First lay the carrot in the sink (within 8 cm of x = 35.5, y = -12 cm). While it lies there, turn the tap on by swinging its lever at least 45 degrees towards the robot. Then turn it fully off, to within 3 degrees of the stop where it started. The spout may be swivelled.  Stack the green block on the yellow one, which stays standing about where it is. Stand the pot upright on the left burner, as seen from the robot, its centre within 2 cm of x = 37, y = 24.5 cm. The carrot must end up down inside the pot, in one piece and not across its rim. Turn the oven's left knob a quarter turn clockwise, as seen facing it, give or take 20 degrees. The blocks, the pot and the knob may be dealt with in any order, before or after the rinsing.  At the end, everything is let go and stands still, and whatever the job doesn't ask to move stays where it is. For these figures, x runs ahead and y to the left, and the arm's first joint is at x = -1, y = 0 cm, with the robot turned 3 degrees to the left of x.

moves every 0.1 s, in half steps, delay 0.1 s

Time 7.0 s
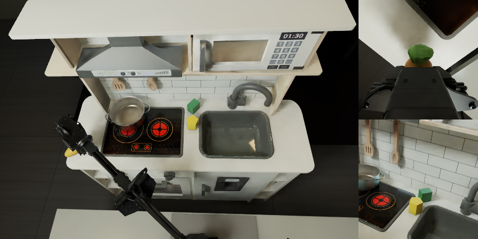C561 R410671323481598501436487576037

R504508505
R503504503
R503502503
R503502503
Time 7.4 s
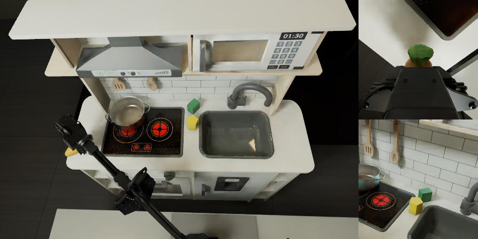C561 R410672323482598500436488576037

R503502503
hold
hold
hold
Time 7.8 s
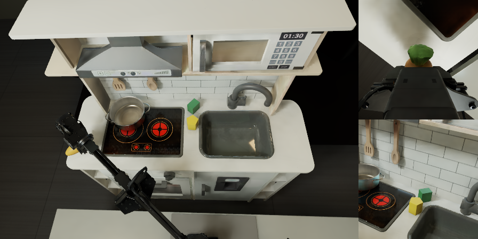C561 R410672324482598500437488577037

R527496502501496502490
R555492502501494502490
R573478503504494505490
R576472509507496506490
R575478507506494504490
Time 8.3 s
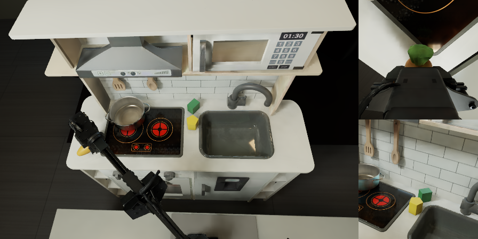C561 R419673324482598498435490575037

R545484504504496505490
R545486504504498505490
R559490505504494505490
R572490506503494503490
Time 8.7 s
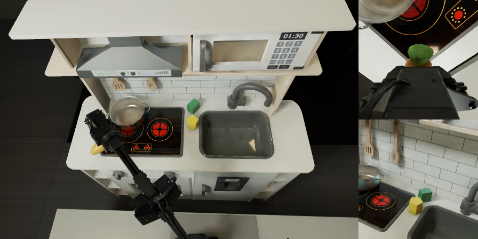C561 R432672324482598497432489573037

R551486508506498504490
R548488505506498504490
R561492504503494503490
R572490506503496503490
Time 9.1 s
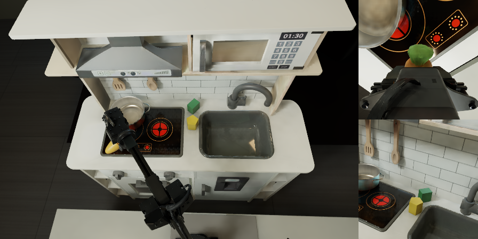C561 R443671325481598497430489570037

R551490508
R550490505503498503490
R562492502503492503490
R575492503503494501490
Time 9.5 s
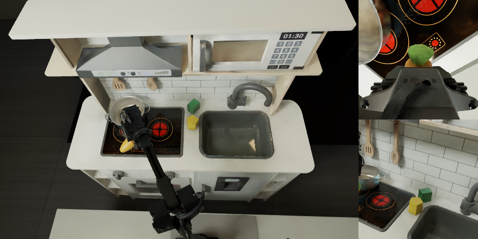C561 R455670326481598496428488568037

R554492503
R551494502503498501490
R564496501501494502490
R575492503503496501490
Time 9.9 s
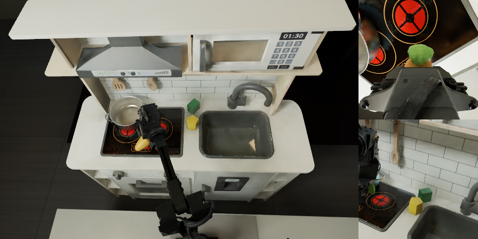C561 R467670327480598497426487566037

R553494501
R550496500500498500490
R564498501500492500490
R577500502
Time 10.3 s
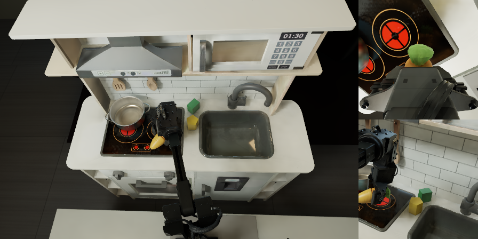C561 R478669328480598497424487563037

R553498501501500502490
R552500504500496500490
R561506506502492499490
R575508511501496497490
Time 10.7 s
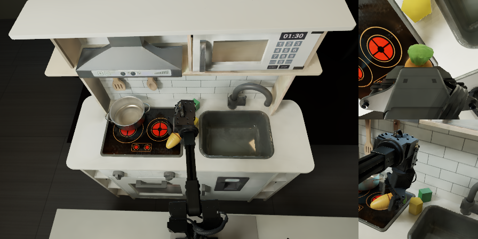C561 R490669328480598497422486561037

R558508508
R557516506497498499490
R565518509500492500490
R576520511499494498490
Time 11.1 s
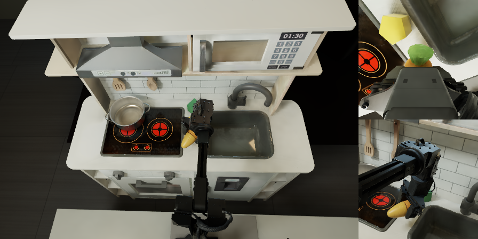C561 R502672329480598495420486558037

R553516508
R548520510501498497490
R556526515504492498490
R569534518501494497490
